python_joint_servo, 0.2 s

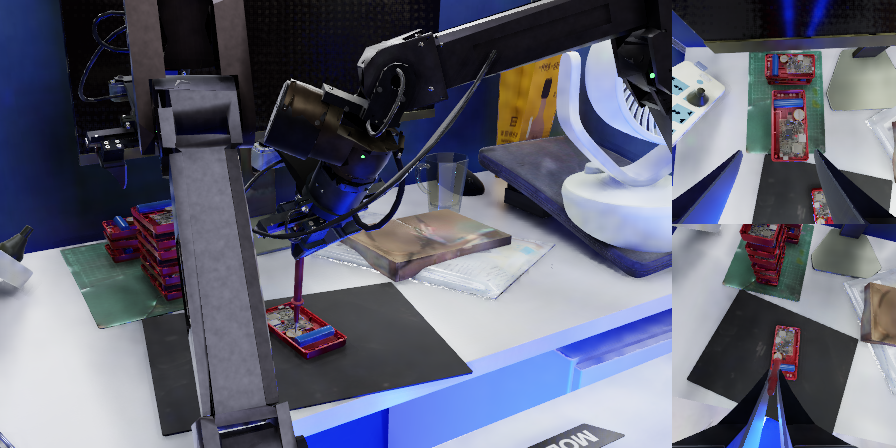R joints 64 122 107 -51 29 46, 303 106 132, 58 8 -81, 18 -98 3, 8. L joints -13 127 129 -61 -6 -10, 536 197 174, 50 -1 -86, -2 -100 0, 80. Camera -327 438 427, 81 -48 -35, -51 -86 -1
right.servo_j([1.114, 2.124, 1.862, -0.886, 0.513, 0.803])
right.gripper.move(0.008)
left.servo_j([-0.228, 2.221, 2.243, -1.057, -0.106, -0.181])
left.gripper.move(0.080)

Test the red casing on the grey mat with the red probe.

right.servo_j([1.110, 2.134, 1.900, -0.921, 0.498, 0.812])
right.gripper.move(0.000)
